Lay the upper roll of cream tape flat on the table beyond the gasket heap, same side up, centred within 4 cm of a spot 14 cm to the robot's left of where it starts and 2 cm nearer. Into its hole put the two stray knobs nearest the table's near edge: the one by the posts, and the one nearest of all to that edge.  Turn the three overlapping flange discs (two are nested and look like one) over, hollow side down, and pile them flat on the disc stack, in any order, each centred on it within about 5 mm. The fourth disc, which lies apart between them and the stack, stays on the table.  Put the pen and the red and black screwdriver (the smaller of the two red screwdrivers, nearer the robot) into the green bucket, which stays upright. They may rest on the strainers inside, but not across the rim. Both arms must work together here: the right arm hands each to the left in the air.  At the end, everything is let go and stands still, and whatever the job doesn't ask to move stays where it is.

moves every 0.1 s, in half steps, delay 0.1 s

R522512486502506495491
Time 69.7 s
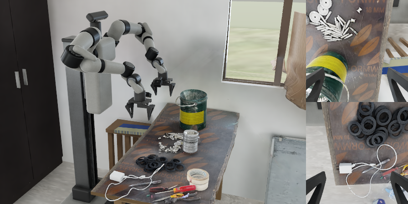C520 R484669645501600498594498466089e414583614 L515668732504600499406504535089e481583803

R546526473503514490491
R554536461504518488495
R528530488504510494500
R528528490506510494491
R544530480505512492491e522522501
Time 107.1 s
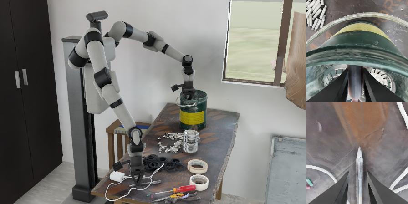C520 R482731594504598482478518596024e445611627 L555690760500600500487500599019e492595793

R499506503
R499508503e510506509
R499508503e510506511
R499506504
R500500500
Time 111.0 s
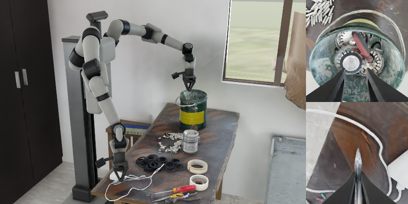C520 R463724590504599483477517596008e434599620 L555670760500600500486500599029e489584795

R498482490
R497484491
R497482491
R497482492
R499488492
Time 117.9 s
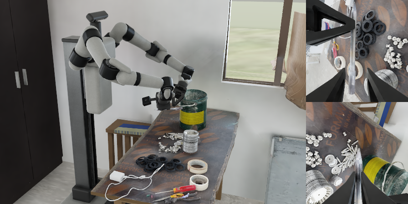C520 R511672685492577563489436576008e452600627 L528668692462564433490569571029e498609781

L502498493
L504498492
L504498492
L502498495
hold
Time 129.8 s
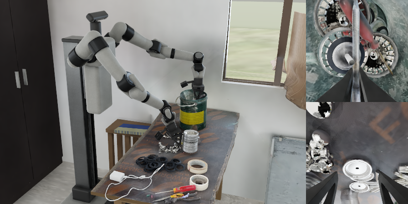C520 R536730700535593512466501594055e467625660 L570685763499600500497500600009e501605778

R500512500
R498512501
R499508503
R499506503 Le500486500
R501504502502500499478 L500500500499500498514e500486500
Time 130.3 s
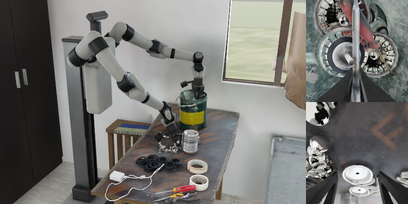C520 R536732700535593512466501594055e467626662 L570685762498600500497500600009e501605778

R500502500502500499478e505496507 L503498503501498497512
R500502500500500500487e505494507 L500500506502500499510
R497502499499500503494 L499500504
R499502498499500503494
R497502499498500501494
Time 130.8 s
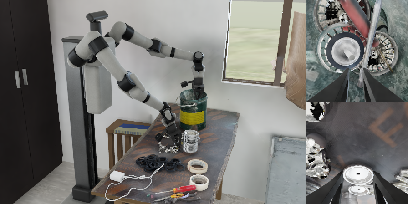C520 R537732700535593513466500594040e467625662 L570685763500600500497500600019e501603779

R496486499500500500504 L498470501
R493470498 L500440500
R496458495 L509414507
R499460479 L511408507
R497478480 L502446506
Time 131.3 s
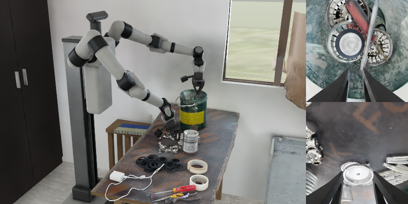C520 R536726703535592515465498594040e467623658 L570674762499600499497501600019e501597780

R498492488 L502480506
R498500494 L498502507
R499500496 L495506504
R499500496 L495506504
L496506501
L497506503
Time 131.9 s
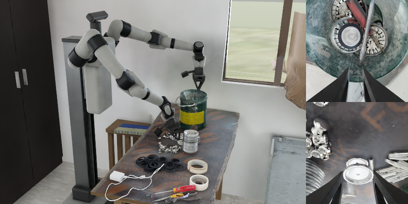C520 R535724701535593514465499594040e467621656 L571669762500600499497501600019e500592780

L498504501
hold
hold
hold
R496484499515506505500 L481496477489490506500
R492468501529510509500 L460492453481480511500
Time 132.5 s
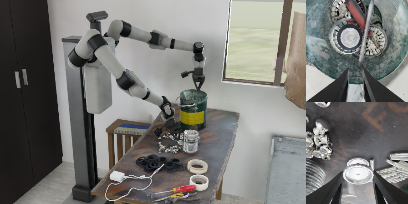C520 R535723701534593515466498594040e467621655 L569670761499600498496502600019e500592781

R495474493522508507500 L471486468486484507500
R498474488522510507500 L482472473485484505500
R490466502531510510500 L471476461482478509500
R494472502524508506500 L473486467486484507500
R497474491522510507500 L473484467486484507500
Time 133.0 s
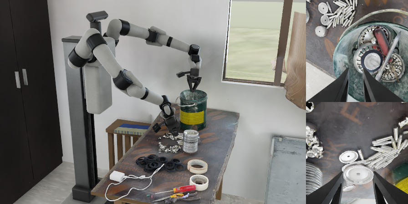C520 R533716702529590532474475593040e464619648 L559669750490598482480515597019e496587786

R491466499531510510500 L468480458480478509500
R496472499524508506500 L471486468486486507500
R492476490522508507500 L476486468486484507500
R489464498531510508500 L469482456480476509500
R494470496524510506500 L474484463483484506500
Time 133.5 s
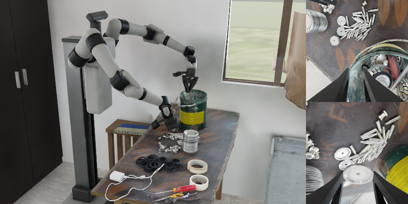C520 R531709701526583548483455587040e461617643 L551667741485593468464525590019e492584791

R490478489522510507500 L474484465483484506500
R485470493531510510500 L469480456478476510500
R491474493525508506500 L470486464484486508500
R489482487524510508500 L475486466484484508500
R483474495531512510500 L469482456480476509500
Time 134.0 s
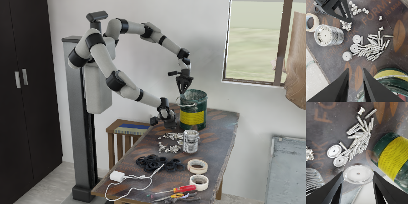C520 R528703699525574563493437577040e457617637 L543665731483586452449534579019e488581795

R490478495524508506500 L471488466484484508500
R487482488524508508500 L475490466483484506500
R484472486533512509500e467528478 L475490460478476510500
R481468481538514512500e456536471 L457500452474476516500
R470478475537514514500 L465504455474476518500
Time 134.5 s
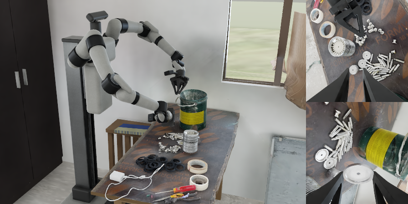C520 R526694698526558577504419559040e452619633 L534662720485575435433541562019e485580798

R467480480537514514500 L475510473479482525507
R474470482538514512500 L480510480479488529507
R482466481538514512500e457536486 L486510484477490532509
R482470481538514512500e454544489 L486508478477492532506
R477478489539514514500 L486510478477492530509
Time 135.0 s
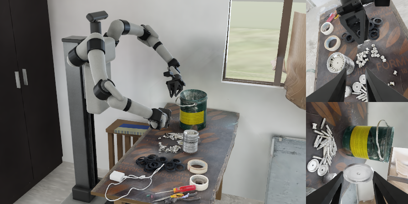C520 R521686692531533589518406529040e443625629 L528664714480557420417533545028e485586799

R471482498538512516500 L486512479477492530507
R492466507538514512500 L487516481477492532509
R505458515538516510500e469540507 L489516481477492532506
R504476511524510506500e472540510 L489514481477492532509
R494502506508502504500 L487516481477492532507
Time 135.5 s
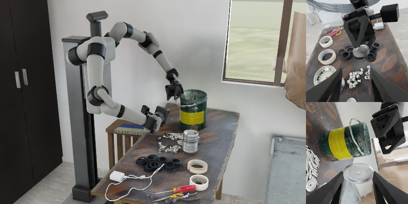C520 R519678693539508592529404496040e436632628 L525667709473533410407517533040e487597797

R494512500 L489516483477492530509
R499504498 L490518484477492530506
R502502495e480528509 L490516484477492532509
R502504495e477536513 L490516484477492532506
R496506501 L492514484477492530509
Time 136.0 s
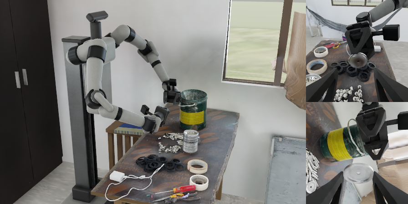C520 R518678692540508591530405495040e433637629 L522671706474508404403496526052e487610795

R489508510 L495514485477490530506
Re482530515 L493512486477492532509
R507494495e478534516 L493512486477492532506
L494514479486494520505
R490506508 L492516473495496508500
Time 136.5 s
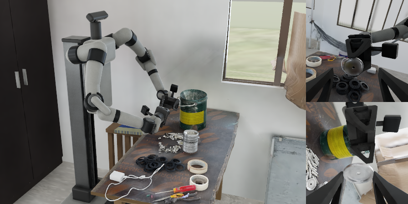C520 R518679693540508592530405495040e430641631 L520674703482483403405476522063e485621793

R501500496 L497512474
R504496492e486524516 L498510477499498503500
R505496496e485526518 L498510484
R498500505 L500508487
R495504504 L502508489
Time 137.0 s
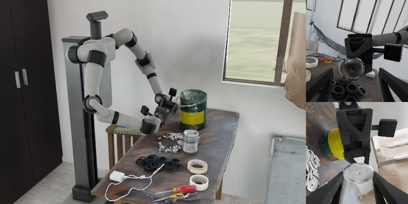C520 R518679693539508592531405495040e428645633 L518676698483480403406473522064e485626791

R502500495 L502506489
R502500495 L502506487498498501500
Re491516512 L502506487
Re491516512 L501506491
L503502497
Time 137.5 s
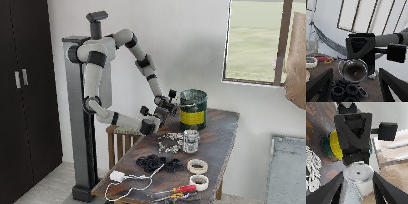C520 R517679693539508592531405496040e427646634 L517678695483479404406473522064e484628789

L506500500
L504500501
L504500499
L504500499
L504500499
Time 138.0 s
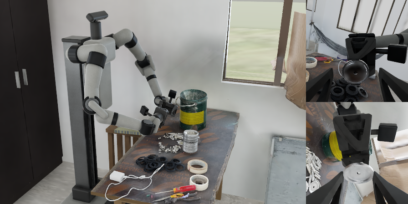C520 R517679693539508592531405495040e427647635 L517678695483480404406473522064e484628789

hold
hold
hold
L498504494
L497506491
L494506489
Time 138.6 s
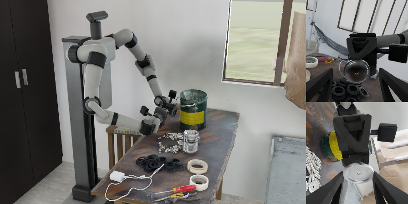C520 R517679693539508592531405495040e427647635 L518678694484480403406473521064e484628788

L495504491
L497504491
L494506489
L495504491
L497502497
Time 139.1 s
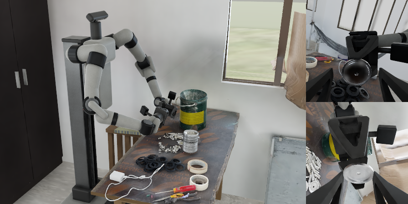C520 R517679693539508592531405495040e427647635 L517679692484480403406473521064e484630787

hold
L498502501500500500469
L498502501500500500469
L498502501500500500481
L500500500500500500495
